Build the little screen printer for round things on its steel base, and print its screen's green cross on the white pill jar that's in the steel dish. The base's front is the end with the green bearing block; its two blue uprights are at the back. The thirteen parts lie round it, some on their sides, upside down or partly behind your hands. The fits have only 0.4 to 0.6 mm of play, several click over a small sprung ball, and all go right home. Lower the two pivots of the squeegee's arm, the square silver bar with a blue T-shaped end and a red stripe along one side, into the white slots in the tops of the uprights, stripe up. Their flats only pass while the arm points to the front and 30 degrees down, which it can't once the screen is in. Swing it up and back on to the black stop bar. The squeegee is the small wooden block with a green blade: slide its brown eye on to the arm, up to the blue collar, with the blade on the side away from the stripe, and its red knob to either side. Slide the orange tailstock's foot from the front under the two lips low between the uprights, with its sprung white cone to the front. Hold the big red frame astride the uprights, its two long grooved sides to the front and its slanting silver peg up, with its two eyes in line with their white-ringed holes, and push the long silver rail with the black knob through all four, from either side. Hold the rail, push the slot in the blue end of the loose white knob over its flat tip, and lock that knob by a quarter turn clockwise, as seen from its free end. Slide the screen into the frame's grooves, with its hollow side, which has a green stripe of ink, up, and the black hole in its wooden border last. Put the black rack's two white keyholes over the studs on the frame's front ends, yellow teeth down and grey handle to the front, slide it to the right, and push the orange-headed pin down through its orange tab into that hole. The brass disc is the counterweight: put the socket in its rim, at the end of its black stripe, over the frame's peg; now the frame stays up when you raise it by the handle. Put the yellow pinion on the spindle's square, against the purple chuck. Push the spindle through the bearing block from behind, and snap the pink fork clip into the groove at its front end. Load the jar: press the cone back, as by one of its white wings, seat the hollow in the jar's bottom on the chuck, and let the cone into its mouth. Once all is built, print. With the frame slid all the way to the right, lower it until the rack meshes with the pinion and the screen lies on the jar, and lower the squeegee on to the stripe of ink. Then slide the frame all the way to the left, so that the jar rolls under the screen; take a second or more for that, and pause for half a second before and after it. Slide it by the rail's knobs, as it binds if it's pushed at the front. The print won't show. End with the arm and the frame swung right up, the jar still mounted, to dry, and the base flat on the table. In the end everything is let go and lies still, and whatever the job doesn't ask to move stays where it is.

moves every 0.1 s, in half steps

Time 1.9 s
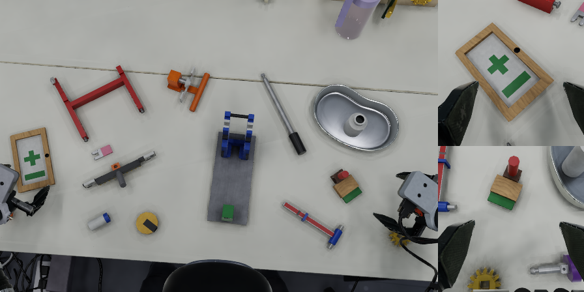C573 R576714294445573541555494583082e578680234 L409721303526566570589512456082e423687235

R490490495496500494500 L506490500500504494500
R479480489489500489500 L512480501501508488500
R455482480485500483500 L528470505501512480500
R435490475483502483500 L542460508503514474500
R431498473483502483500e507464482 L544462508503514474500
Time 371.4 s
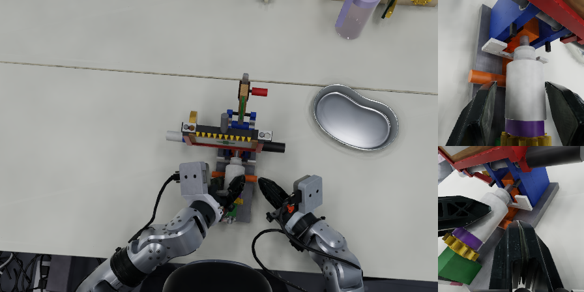C573 R520718301436523573573548549000e556706225 L506718302547556568581441493046e447707248

R551458477506490510500 L480464469
R551456481508490510500 L467466472503510490500
R555456481509488512500 L447472473503516484500
R559460483506490510500 L441474475503518482500
R561458485506490510500 L443468489507518478500
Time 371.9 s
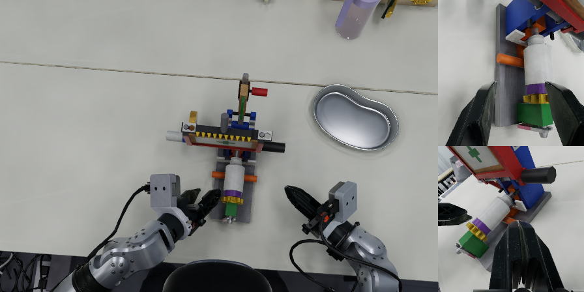C573 R531710296428515567564550558000e564700222 L494715295555553564577437487046e434700240

R563454485508490510500 L436472503507518476500
R563456485508490510500 L432478511507516478500
R565456487508490510500 L433478529507516478485
R567456487508490510500 L434480543507516476485
R567456487508492510500 L434486547505514478492
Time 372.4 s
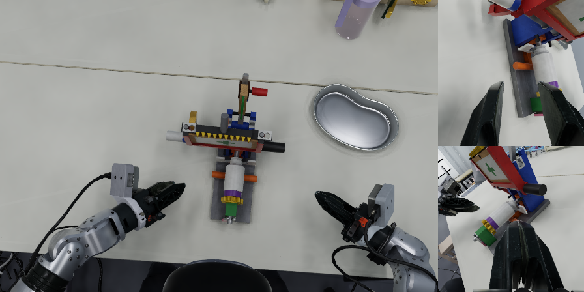C573 R543702292420508559554551567000e570694222 L480713299571542557564427475032e424689237

R567454487506494508500 L441488559503514480483
R565454487506496506500 L449488565505514482484e511506556
R562458489506496506500 L455496562503514486492e517512561
R548468494506498506500 L466504540499508490500
R530476498506502502500 L476500537500506492484
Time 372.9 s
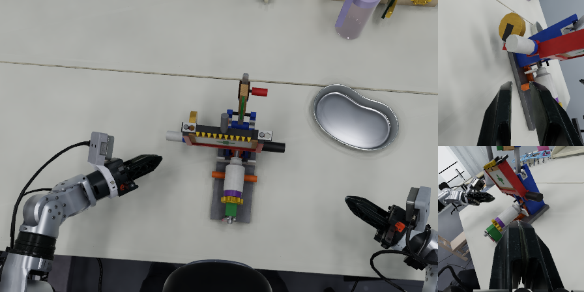C573 R553696289416503555548552571000e574689223 L472712311581532550551421467011e426689248

R516482503 L492500534499506490484
R510486503 L496498536502506492500
R510488503 L496498530502504492500
R510488503 L495496524502504494500
R510488503 L497494522502504494500
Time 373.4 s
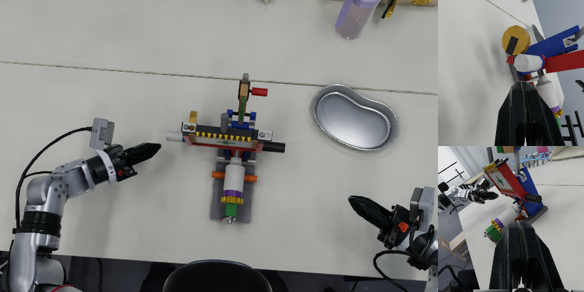C573 R554695289417502555549551571000e574688223 L473712317585528545545418465000e429689255

R508490502 L497494520502502494500
R504494502 L497492520502502494500
L497490522504502494500
Re506488498 L497490518
Re506488498 L497490512
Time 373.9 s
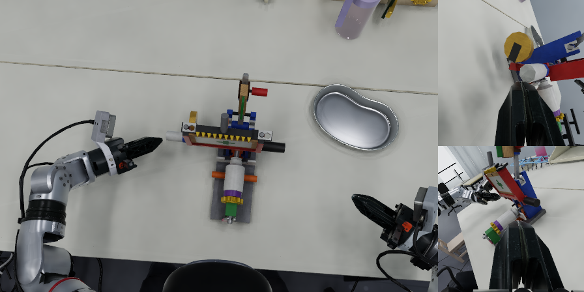C573 R555694289417502556550550571000e574687223 L473713319586526543542417465000e431688260

L496488508
L499484510
L499482510
L496484508
L496486506
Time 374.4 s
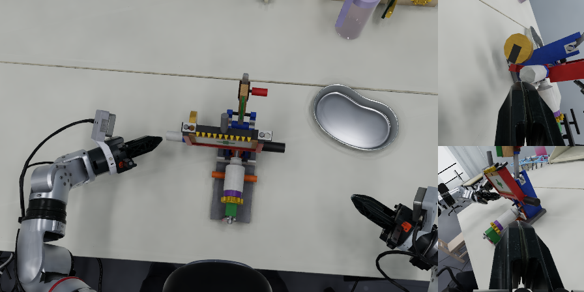C573 R555694289417502556549550571000e575687223 L473713320587525543542417464000e432688260

L496488506
L496492504
L498494502
hold
hold
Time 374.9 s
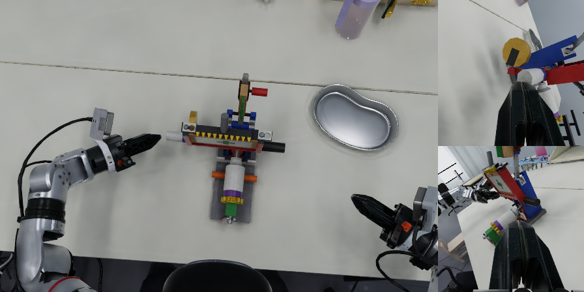C573 R555694289417502556549550571000e575687223 L472712321586524544542417463000e431688260

hold
hold
hold
L504500502
L508500504
L512500503
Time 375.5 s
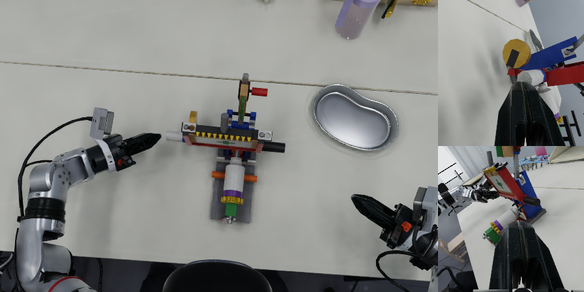C573 R555694289417502556549550571000e575686223 L473712321586525544542417464000e431688260

L516498501
L518498499
L520498497
L524500495
L526502495
